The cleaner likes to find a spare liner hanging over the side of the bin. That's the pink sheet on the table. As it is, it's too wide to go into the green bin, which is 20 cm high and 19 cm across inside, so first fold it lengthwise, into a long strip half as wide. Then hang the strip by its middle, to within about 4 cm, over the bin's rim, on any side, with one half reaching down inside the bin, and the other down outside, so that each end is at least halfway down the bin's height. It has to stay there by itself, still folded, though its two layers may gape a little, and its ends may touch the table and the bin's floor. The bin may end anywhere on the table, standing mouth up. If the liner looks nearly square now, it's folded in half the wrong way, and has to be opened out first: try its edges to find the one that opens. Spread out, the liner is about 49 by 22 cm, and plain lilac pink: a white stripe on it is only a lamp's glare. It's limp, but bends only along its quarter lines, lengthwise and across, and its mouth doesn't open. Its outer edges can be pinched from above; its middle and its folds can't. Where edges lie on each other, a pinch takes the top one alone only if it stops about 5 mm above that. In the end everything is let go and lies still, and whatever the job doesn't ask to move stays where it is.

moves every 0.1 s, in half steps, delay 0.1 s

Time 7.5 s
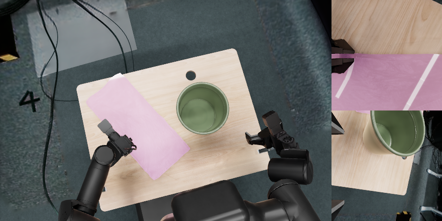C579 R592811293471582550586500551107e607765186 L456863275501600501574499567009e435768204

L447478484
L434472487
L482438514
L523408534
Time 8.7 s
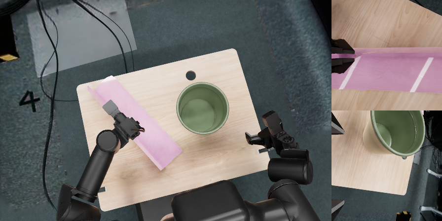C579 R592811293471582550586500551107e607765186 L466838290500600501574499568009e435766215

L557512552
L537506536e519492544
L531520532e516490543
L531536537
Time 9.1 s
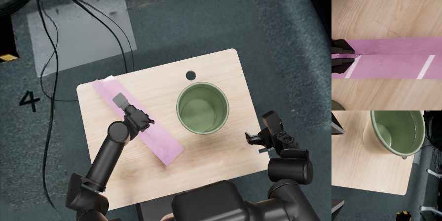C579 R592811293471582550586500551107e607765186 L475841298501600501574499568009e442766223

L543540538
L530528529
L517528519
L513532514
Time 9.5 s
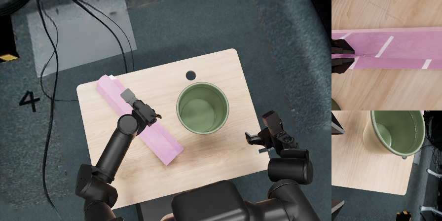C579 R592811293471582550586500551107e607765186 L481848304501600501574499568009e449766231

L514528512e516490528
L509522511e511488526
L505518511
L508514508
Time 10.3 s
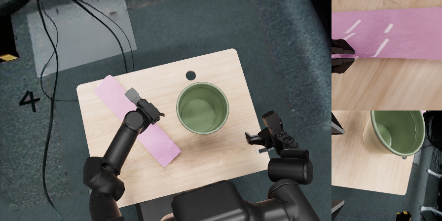C579 R592811293471582550586500551107e607765186 L484857306500600501574499568009e455764238

L507508506
L504504505
L503500503500500500522
L502498504500500500522e495492509
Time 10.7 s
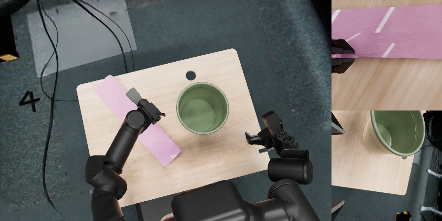C579 R592811293471582550586500551107e607765186 L485859307500600501574499568010e456764239

L503498503500500500517e494492507
L496498506501500502505
L497498503
hold
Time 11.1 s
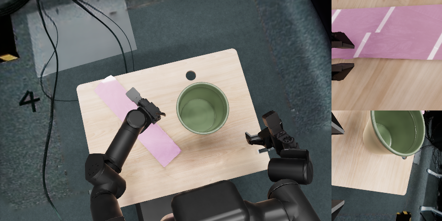C579 R592811293471582550586500551107e607765186 L485859307500600500574500568029e456763240

hold
hold
hold
hold
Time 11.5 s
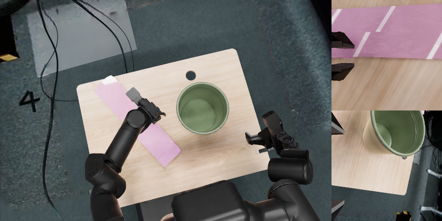C579 R592811293471582550586500551107e607765186 L485858307500600500574499568029e456763240

hold
hold
hold
hold
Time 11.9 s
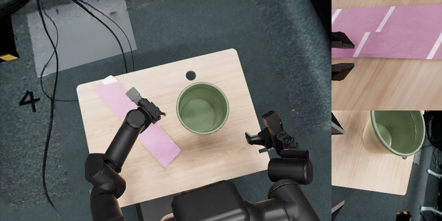C579 R592811293471582550586500551107e607765186 L485858307500600500573500568029e456763240

hold
hold
hold
hold
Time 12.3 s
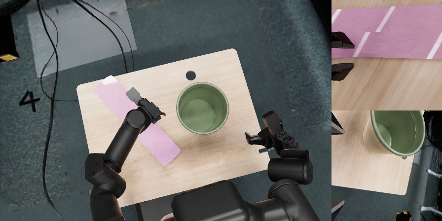C579 R592811293471582550586500551107e607765186 L485858307500600500573500568029e456763240

hold
hold
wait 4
L501504497
L500508496502500499500
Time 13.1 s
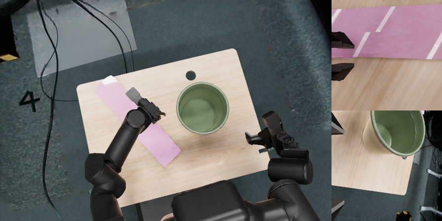C579 R592811293471582550586500551107e607765186 L485858307500600501573499568029e456763240

L499512494
L499512492
L500512496
L501514497
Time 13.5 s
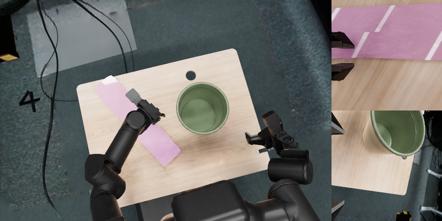C579 R592811293471582550586500551107e607765186 L485860307501600502573498568029e456763239

L501512497
L502510499
L504512498
L504510498
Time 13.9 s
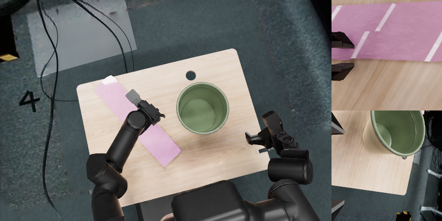C579 R592811293471582550586500551107e607765186 L485862307501600501573498568029e457763240

L500500500
L500500500
hold
hold
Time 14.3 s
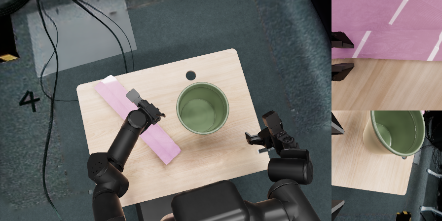C579 R592811293471582550586500551107e607765186 L485863307501600502573498568030e458763241

L504502498502500499470
L504502498502500499470
L500502496500500500482
L496504495498500501492
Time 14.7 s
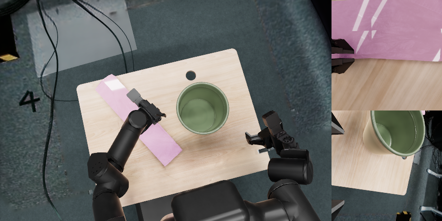C579 R592811293471582550586500551107e607765186 L486862308501600503573497568009e458763241

L496502495498500501492
L497502497500500500492
L497502497
hold
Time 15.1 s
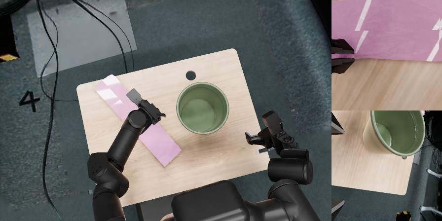C579 R592811293471582550586500551107e607765186 L485862307501600502574498568009e458763241

hold
hold
L501490497511498510492
L500478496522498521492
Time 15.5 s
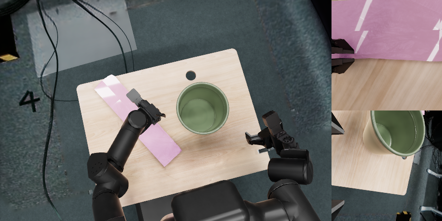C579 R592811293471582550586500551107e607765186 L485862308499600504573498568009e458763239

L511472491527502523492
L515472489527502523492
L518472490527502523492
L517474488527502523492
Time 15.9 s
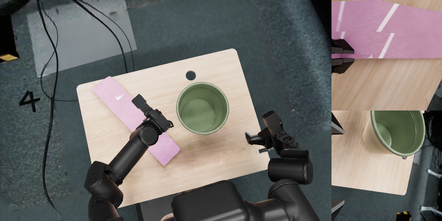C579 R592811293471582550586500551107e607765186 L485856307480595523573498568009e454768230

L517476488526502524492
L516478487526502524492
L522450486515508515492
L525424483504514509492
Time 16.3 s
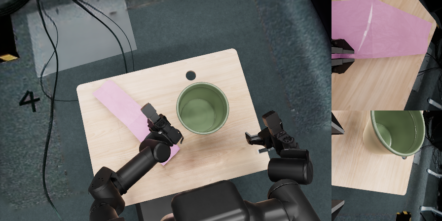C579 R592811293471582550586500551107e607765186 L486850305465585540574500567009e454771225

L517396493502516506492
L518386492498518505492
L519382494495520504492
L519382494497520503492
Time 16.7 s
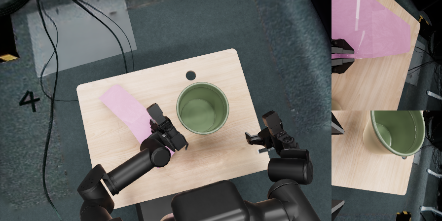C579 R592811293471582550586500551107e607765186 L490831301465584542581505558009e446765228

L515380494498520505492
L490366487496524515492e461250687
L467356484495530519492e458276619
L469354485500538515492e451318552
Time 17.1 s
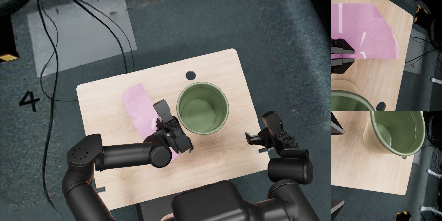C579 R592811293471582550586500551107e607765186 L496810298472586542589506546009e437739250

L493366490502538504492
L505382482497536499492
L508378488498536496492
L508376488501538497492e461382471
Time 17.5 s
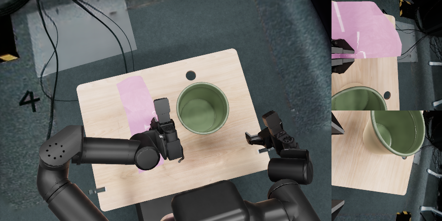C579 R592811293471582550586500551107e607765186 L494785294480586546597511521009e427711253

L507374491501536497492e467380464
L502376490500536500492
L512394493502536499492
L524414490502538499492
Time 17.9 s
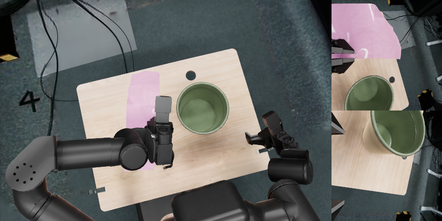C579 R592811293471582550586500551107e607765186 L495763291494588547599510494009e420691246

L533446486498538501492
L537464490498536501492e515458500
L545474487496536502492e521464508
L543476488497536503492
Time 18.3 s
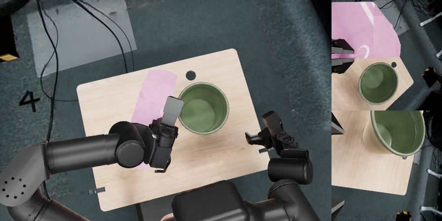C579 R592811293471582550586500551107e607765186 L502753288506590544594510467009e421682243

L527484493498522501492
L522486495498520501492
L527486493499524503492
L528484494501522502492
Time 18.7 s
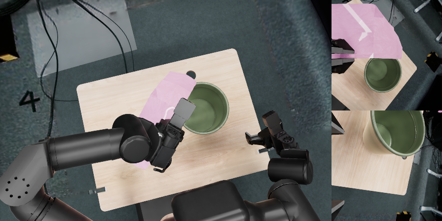C579 R592811293471582550586500551107e607765186 L508750286513591540586510450009e424679245

L518490497500514500492
L514492498500512500492
L515492495498512501492
L515490495499512503492
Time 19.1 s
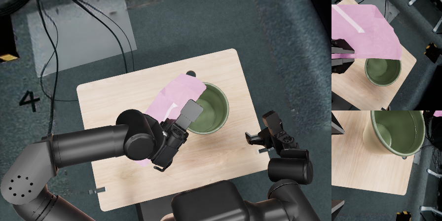C579 R592811293471582550586500551107e607765186 L511749285516591537580510441009e426677246

L514492496501512502492
L515492495500512500492
L515492495498510501492
L514492496500510500492
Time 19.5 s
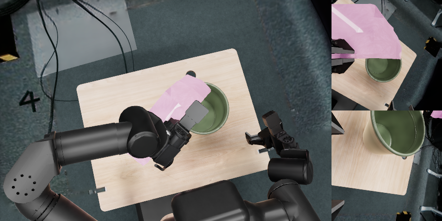C579 R592811293471582550586500551107e607765186 L514748284518592535575510435009e428676248

L508496499500506500492e502506506
L504498498
L504500498
L504498498
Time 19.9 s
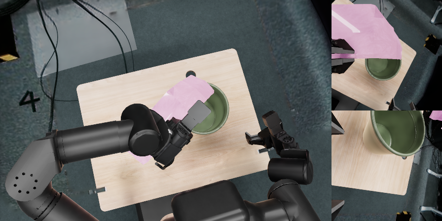C579 R592811293471582550586500551107e607765186 L515747284519592534573510433009e429676249

L503498497
hold
hold
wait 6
L505522481491506495492
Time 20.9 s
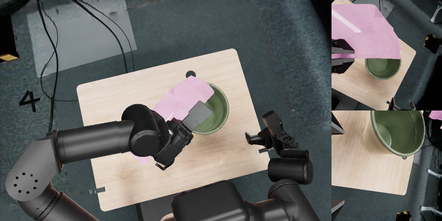C579 R592811293471582550586500551107e607765186 L515747284519592534573510432009e429677249

L510544458481510491492
L508548453479508492492
L503558471486504497492
L502570484492502501492
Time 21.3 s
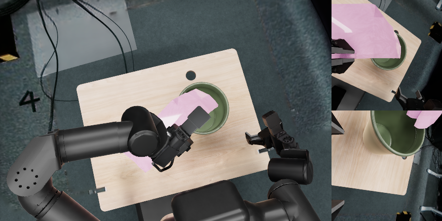C579 R592811293471582550586500551107e607765186 L517754278525594524569500428009e428681250

L504578483492500501492
L503548486494500502492
L500548491e501544513
L504562498e502558514
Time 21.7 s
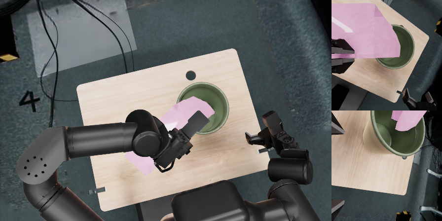C579 R592811293471582550586500551107e607765186 L517766276524595521569499427009e429689253

L504578494
L500550496
L502552495
L505564502
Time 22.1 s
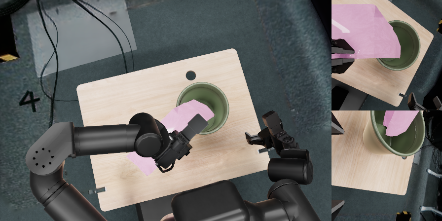C579 R592811293471582550586500551107e607765186 L518777276524595521569499427009e429698255

L505578496497500497492
L503550497
L504552498502498495492
L509564507509498490492
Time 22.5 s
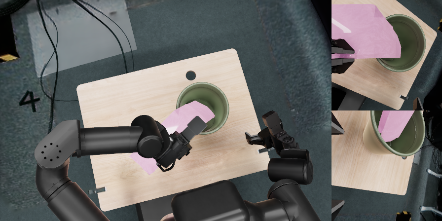C579 R592811293471582550586500551107e607765186 L519789277526594523568499427009e430707256

L507578497506500489492
L503552497503500492492e488556483
L504542500507498491492e486554478
L513540510512498486492
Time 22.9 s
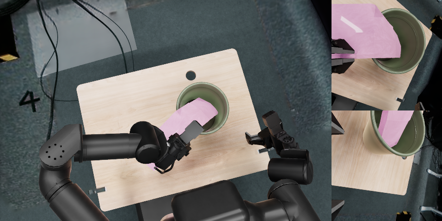C579 R592811293471582550586500551107e607765186 L521800278532590529568499427009e428717254

L511544500507498486492
L504536498507498491492
L502530499505500491492
L504524500505500491492
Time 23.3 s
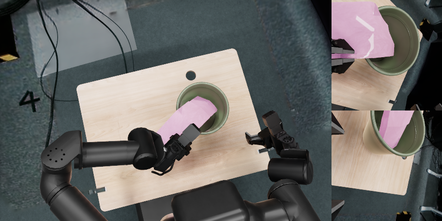C579 R592811293471582550586500551107e607765186 L524806280540584536568499427009e426725250

L503522503506498493492
L504520498504500494492
L500518500504500494492
L500516500504498494492
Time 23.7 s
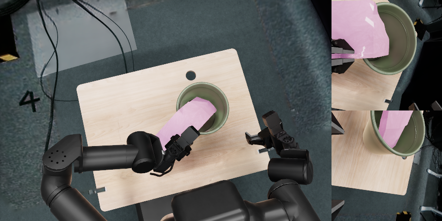C579 R592811293471582550586500551107e607765186 L525809281545580540568499427009e426729247

L500518500502498495492
L502518499503500497492
L497512499
L497508497
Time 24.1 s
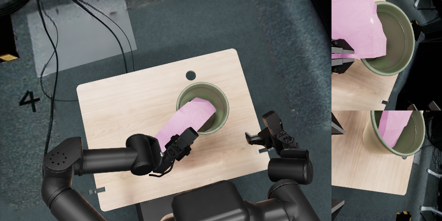C579 R592811293471582550586500551107e607765186 L526811281547577543568499427009e425731246

L497504499
L497504499
L497504499
L497504499
L497504499
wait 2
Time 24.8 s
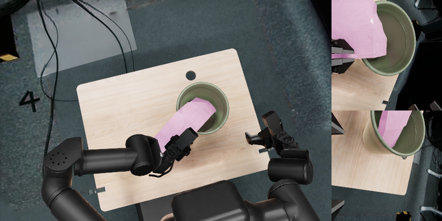C579 R592811293471582550586500551107e607765186 L526812281547577543568499427009e425731246

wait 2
L500500500500500500522
L500500500500500500522
L500500500500500500517
hold
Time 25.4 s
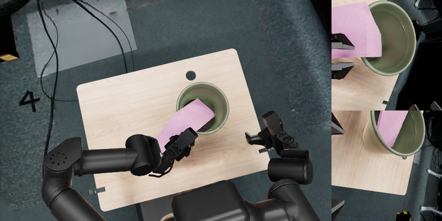C579 R592811293471582550586500551107e607765186 L526812281547577543568499427027e425731246

hold
hold
hold
L489462490500500500510
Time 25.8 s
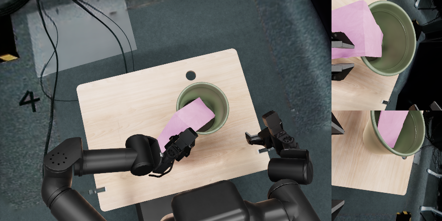C579 R592811293471582550586500551107e607765186 L526812281547577543568499427029e424731245

L478424479500500500510
L476402480502500499517
L477400482502500499512
L475400483504502498518
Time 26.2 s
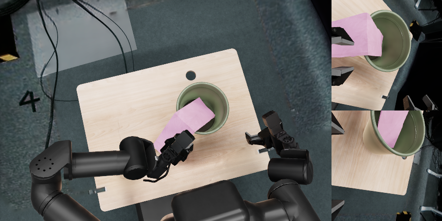C579 R592811293471582550586500551107e607765186 L521798276547578542569497427045e419724242

L475400483504502498512
L485440491503500501507
L496476502e494500492
L502496499e498510496
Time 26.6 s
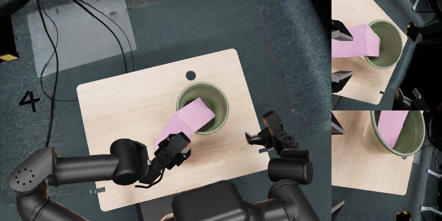C579 R592811293471582550586500551107e607765186 L517784274547577542568498427059e413715238

hold
hold
hold
hold
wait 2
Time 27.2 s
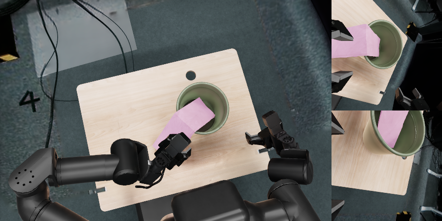C579 R592811293471582550586500551107e607765186 L517783274547577543568498427059e413716237

hold
hold
hold
hold
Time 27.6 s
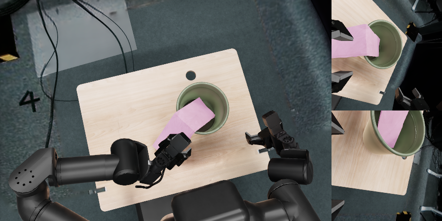C579 R592811293471582550586500551107e607765186 L517783274547577543568498427059e413716237

hold
hold
hold
